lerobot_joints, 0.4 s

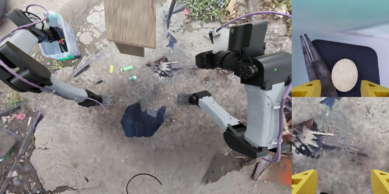R joints 14 59 73 -79 0 0, 200 -261 244, 41 10 -91, 24 -97 1, 52. L joints 32 112 71 -19 11 15, 409 527 46, 52 10 -85, 24 -97 4, 36. Camera 47 -6 725, -4 0 -100, -1 -100 0
{"right_j1.pos": 14.3, "right_j2.pos": 58.8, "right_j3.pos": 72.7, "right_j4.pos": -79.0, "right_j5.pos": 0.4, "right_j6.pos": -0.1, "right_grip.pos": 56, "left_j1.pos": 32.0, "left_j2.pos": 112.3, "left_j3.pos": 71.1, "left_j4.pos": -18.6, "left_j5.pos": 11.3, "left_j6.pos": 14.6, "left_grip.pos": 38}

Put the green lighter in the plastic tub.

{"right_j1.pos": 14.3, "right_j2.pos": 58.8, "right_j3.pos": 72.7, "right_j4.pos": -79.0, "right_j5.pos": 0.4, "right_j6.pos": -0.1, "right_grip.pos": 57, "left_j1.pos": 31.4, "left_j2.pos": 102.4, "left_j3.pos": 84.6, "left_j4.pos": -44.2, "left_j5.pos": 15.2, "left_j6.pos": 26.5, "left_grip.pos": 38}
